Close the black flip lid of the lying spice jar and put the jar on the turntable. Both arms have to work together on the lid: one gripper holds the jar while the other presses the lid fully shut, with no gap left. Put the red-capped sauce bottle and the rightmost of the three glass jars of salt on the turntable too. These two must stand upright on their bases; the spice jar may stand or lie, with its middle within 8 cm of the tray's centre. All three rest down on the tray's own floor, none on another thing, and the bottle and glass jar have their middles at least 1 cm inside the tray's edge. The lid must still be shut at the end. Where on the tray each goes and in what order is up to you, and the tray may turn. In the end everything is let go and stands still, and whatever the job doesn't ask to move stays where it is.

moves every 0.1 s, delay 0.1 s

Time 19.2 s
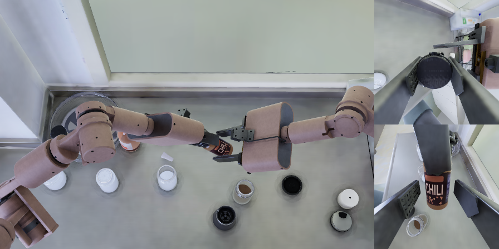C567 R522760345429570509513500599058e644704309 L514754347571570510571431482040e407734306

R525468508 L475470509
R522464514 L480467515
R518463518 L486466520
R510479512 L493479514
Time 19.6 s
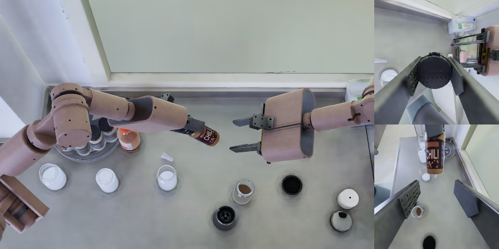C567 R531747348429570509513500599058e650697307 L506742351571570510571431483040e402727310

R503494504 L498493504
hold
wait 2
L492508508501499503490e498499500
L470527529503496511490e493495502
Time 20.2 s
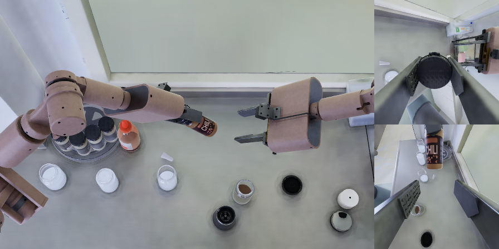C567 R532743351429570510513500599058e651694308 L504738354570570511571432482040e401723313

L438549552504492520490e486491503
L407562564504490527490e480488504
L381563563502489532490e478485504
L367554552500489534490e478484504
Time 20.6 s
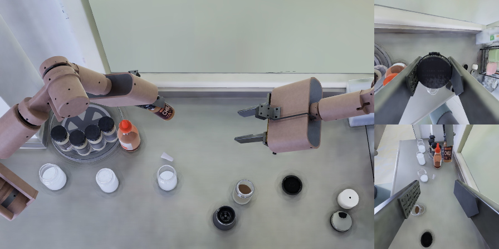C567 R532743351429570510513500599058e651694308 L474760375543588521590459488040e395720313

L370540537498490531490e480485503
L391525521497492524490e483488502
L432512509497495515490e490492501
L473504503499497506490e496496501
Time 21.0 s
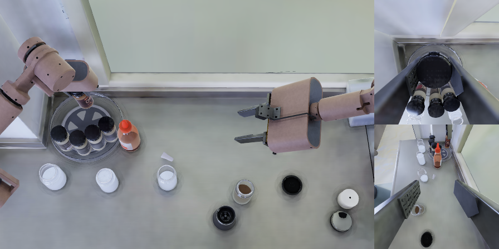C567 R532743351429570510513500599058e651694308 L426775388503598521600497500040e388714314

L496500501
hold
hold
hold
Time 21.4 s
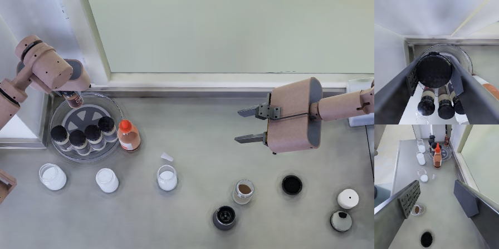C567 R532743351429570510513500599058e651694308 L422776388499598520600501501040e387714314

L500506500
L500512499
L500510499
L500510500
L500513500
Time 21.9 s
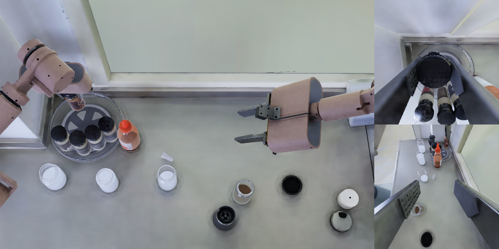C567 R532743351429570510513500599058e651694308 L423779388500598520600500501040e387715314

L500515499499501500490
L499513499
L500508500
L500504500
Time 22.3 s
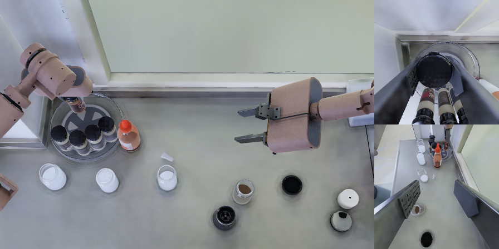C567 R532743351429570510513500599058e651694308 L422784388500598520600500501040e387717313

L500504499
L500504499
L500502500500500500515
L500501500500499500515
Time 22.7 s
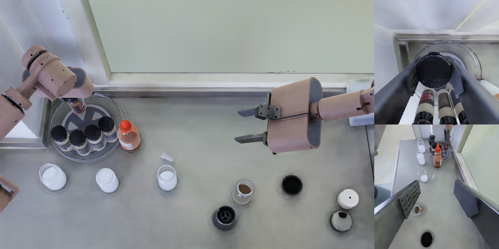C567 R532743351429570510513500599058e651694308 L422785388500598520600500501042e387718313

L500501500500499500509
hold
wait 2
L500487500
L500475500
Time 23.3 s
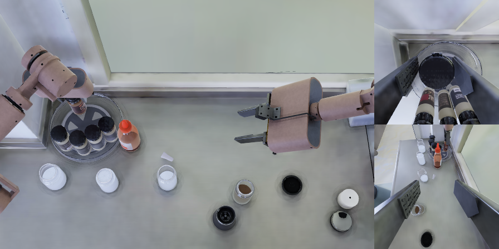C567 R532743351429570510513500599058e651694308 L422785388499598519600501501055e387717313

L504466494
L509461486
L515465476501501500506
L519471469501501500506
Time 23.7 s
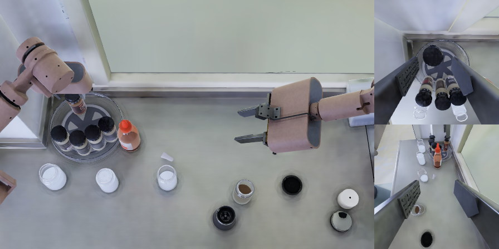C567 R532743351429570510513500599058e651694308 L425771384499598520600500501057e387714314

L520473466500501500507
L520474465500501500505
L520473465500501500506
L520473466500501500505
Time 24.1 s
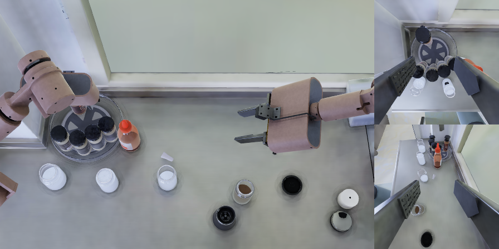C567 R532743351429570510513500599058e651694308 L433759369499598520600501502067e388714315

L512485481
L505496496
hold
hold
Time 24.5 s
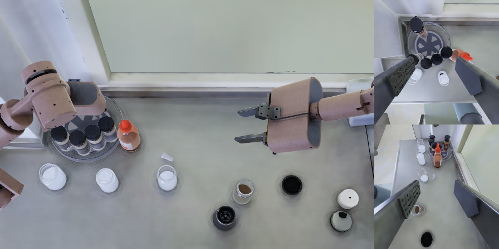C567 R532743351429570510513500599058e651694308 L438754363500598520600500501070e392714315

L511507495498500500500e508503500
L542524483494500499500e532511501
L578541467489500499500e559519499
L600546451487501499500e578520493
L602539442489502500500e581516487
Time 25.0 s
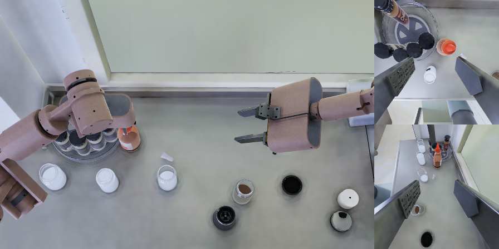C567 R532743351429570510513500599058e651694308 L459766354500600510600500502070e407718315

L587526445492502501500e570510484
L557514462496502500500e547504487
L525504484e519502494
L505501496
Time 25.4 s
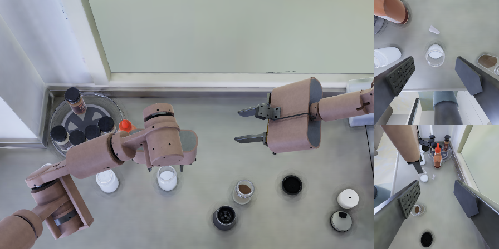C567 R532743351429570510513500599058e651694308 L489775336500600500600500500070e431723311

hold
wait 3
L499506500
L499512500
L498514499
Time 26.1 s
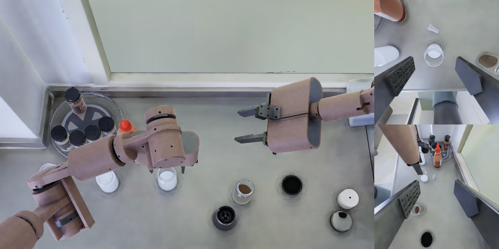C567 R532743351429570510513500599058e651694308 L489777335500600500600500501070e431724310

L498509499
L499510499
L500513500499500501500
L499514500
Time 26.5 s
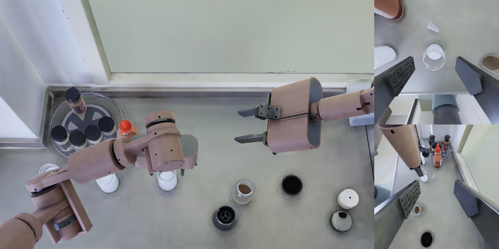C567 R532743351429570510513500599058e651694308 L489782335500600500600500501070e430726309

L499514499e502511492
L499514499e502513490
L500511499
L500505499
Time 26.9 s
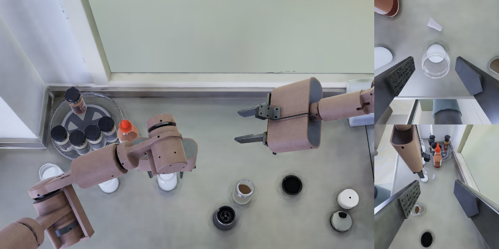C567 R532743351429570510513500599058e651694308 L488787335499600499600501501070e431729306

L500503500
L500504500
L500505500
L500503500500500500460
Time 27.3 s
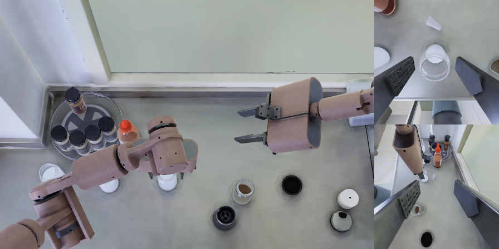C567 R532743351429570510513500599058e651694308 L488789335499600499600501501070e431730306

L500501500500500500460e502504496
L500500500500500500460e502504496
L500501499500500500460
L500501499500500500460
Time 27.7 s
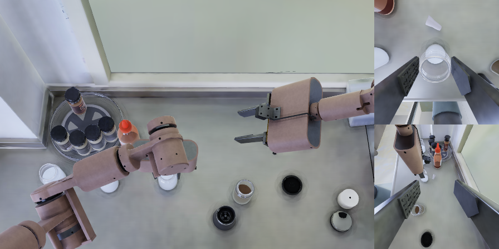C567 R532743351429570510513500599058e651694308 L488790335499600499600501501052e432731305

L500487500
L500474500
L501461501
L502452501
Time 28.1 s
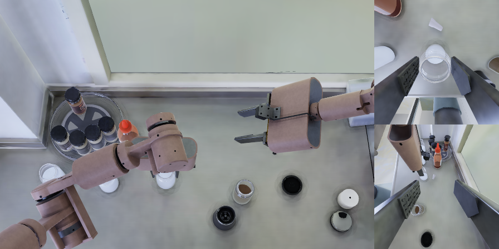C567 R532743351429570510513500599058e651694308 L487783335498600499600502501052e432728306

L491454507
L481459513
L472465518e476475520
L466469522e468474521
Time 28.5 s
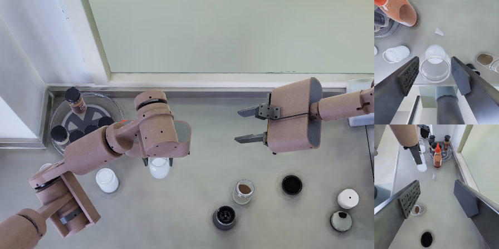C567 R532743351429570510513500599058e651694308 L483765338499600499600501501052e432720312

L462471523
L462471522
L463472522
L463471522e469472513
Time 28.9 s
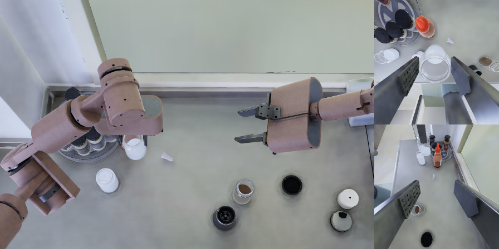C567 R532743351429570510513500599058e651694308 L468753347499600499600501501052e420710318

L463471522e469470511
L462471523
L478483514
L494494504
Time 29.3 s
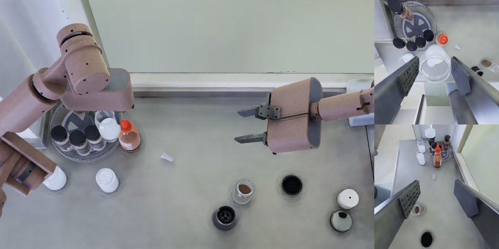C567 R532743351429570510513500599058e651694308 L453742355499600499600501501052e410701322

hold
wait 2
L494506506e493501500
L478520519499500499490e478502499
L457534533e462503497
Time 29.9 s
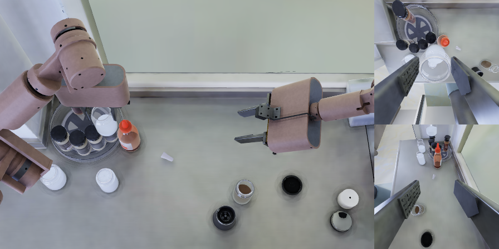C567 R532743351429570510513500599058e651694308 L451743357500600499600500500052e406699322

L440541539e454502494
L437538536501498501490e457501493
L452526523e470501494
L477511509e486500497
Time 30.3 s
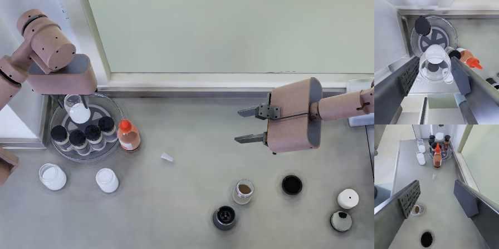C567 R532743351429570510513500599058e651694308 L429758371500600499600500501052e391700320

L495502502
hold
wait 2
L501506500
L501512500
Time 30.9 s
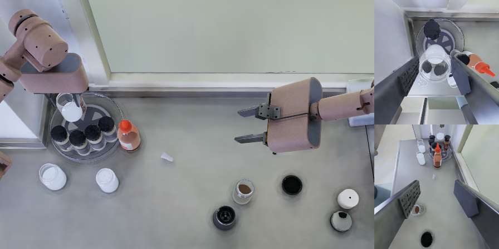C567 R532743351429570510513500599058e651694308 L425760373500600499600500502052e388700320

L500514499
L500512499
L500512500
L500514500e502514496
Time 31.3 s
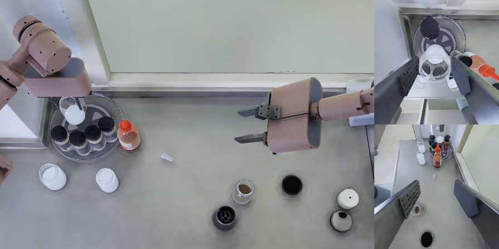C567 R532743351429570510513500599058e651694308 L426765373500600499600500501052e388703319

L500515500501500500490e502515496
L501515499
L500515499
L500515499
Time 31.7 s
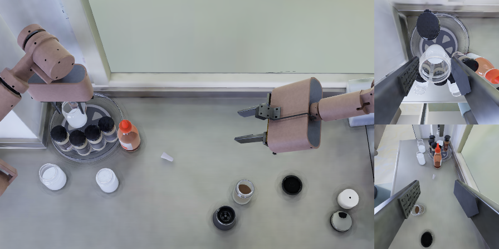C567 R532743351429570510513500599058e651694308 L426771373500600500600500501052e389708317

L500515499
L500515500
L500515500
L500514499
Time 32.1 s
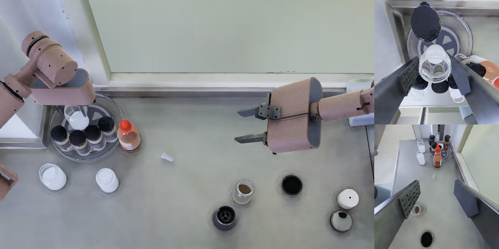C567 R532743351429570510513500599058e651694308 L426777373500600500600500501052e389711316

L499514499
L499515500
L500510500
L500505499
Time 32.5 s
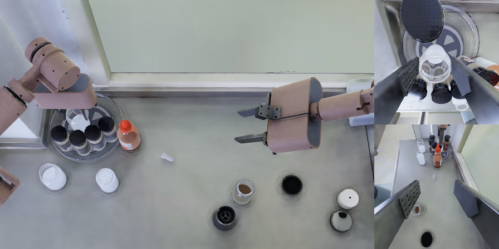C567 R532743351429570510513500599058e651694308 L426783373500600500600500501052e389713315

L500504499
L500505500
L500503500500500500514
L500501500500500500511
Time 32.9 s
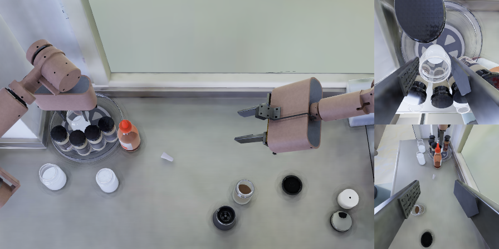C567 R532743351429570510513500599058e651694308 L426784373500600500600500501054e389714315

L500501500500500500506
hold
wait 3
L500486500
L500472500
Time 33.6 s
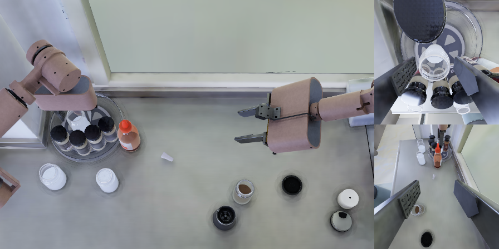C567 R532743351429570510513500599058e651694308 L425784373499600500600501501064e390713315

L511461507
L521456512
L516472509
L505491503
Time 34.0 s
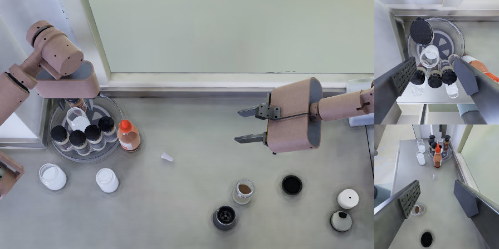C567 R532743351429570510513500599058e651694308 L430769376500600500600500501064e393706319

hold
hold
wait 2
L502500499e501499500
L506499498499497500500e505500501
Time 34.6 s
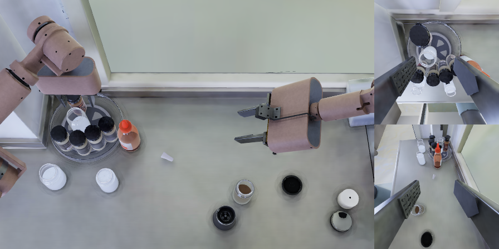C567 R532743351429570510513500599058e651694308 L431768376500600501600500501064e395704320

L511499497499492500500e509502501
L517498495500489500500e511503501
L522497493500487500500e514504500
L525496491500486500500e517505500
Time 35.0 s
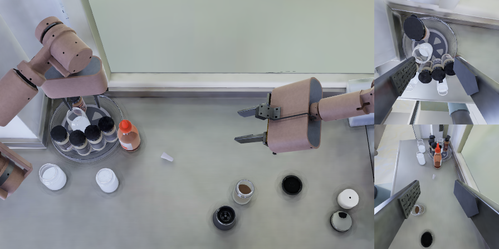C567 R532743351429570510513500599058e651694308 L436768374499600499599501515064e398705320

L527495490500484500500e519505500
L528495490500482500500e520504500
L529495489500482500500e521504499
L528494488500483500500e521504499
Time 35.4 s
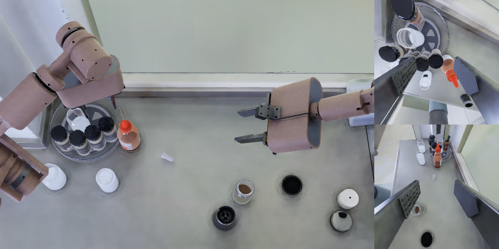C567 R532743351429570510513500599058e651694308 L447766370499600499591501541064e406706320

L527494488500484499500e520504498
L525494490500484499500e518503498
L521494491500486500500e517502498
L517495492500489500500e514502498
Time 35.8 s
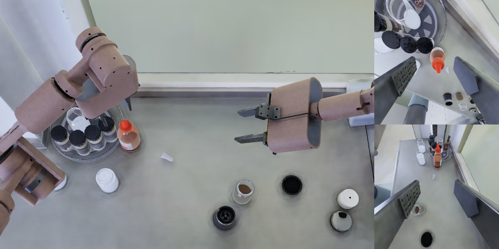C567 R532743351429570510513500599058e651694308 L457763366499600499577501563064e414708320

L513496493500492500500e509502498
L508498496500496500500e505501499
L503499499e501501499
hold
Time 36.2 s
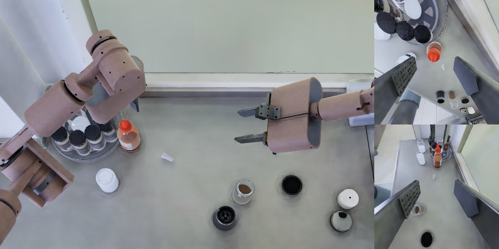C567 R532743351429570510513500599058e651694308 L462762364500600499571501571064e418708320

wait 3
L499506499
L498512499501499500500
L498515499
L498510499
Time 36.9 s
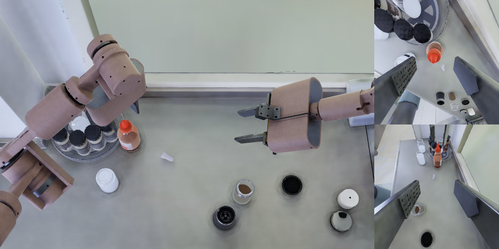C567 R532743351429570510513500599058e651694308 L462765363500600500570501571064e417710319

L499510499e492502500
L500513500e491502500
L499514500
L499514500
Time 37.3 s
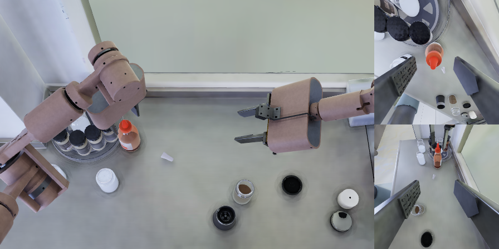C567 R532743351429570510513500599058e651694308 L461769363500600500570500571064e415712318

L499515500
L500511500
L500506500
L500504500
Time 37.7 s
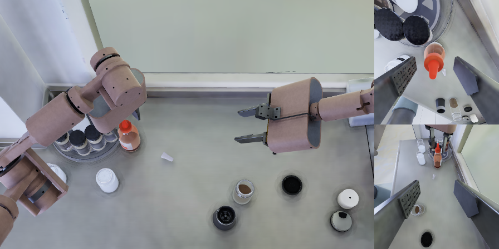C567 R532743351429570510513500599058e651694308 L461774363500600500570500572064e414714317

L500504500
L500505500e495500500
L500503500500500500460e495499501
L499501500500500500460
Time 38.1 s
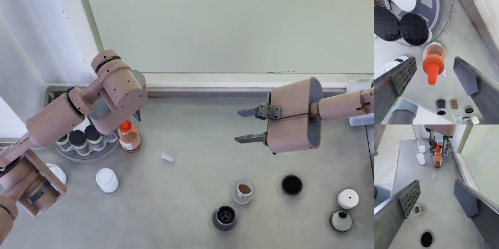C567 R532743351429570510513500599058e651694308 L461776363500600500570500571052e414715317

L499500500500500500461
L500500500500500500468
L500500501500500500469
L500500500500500500469
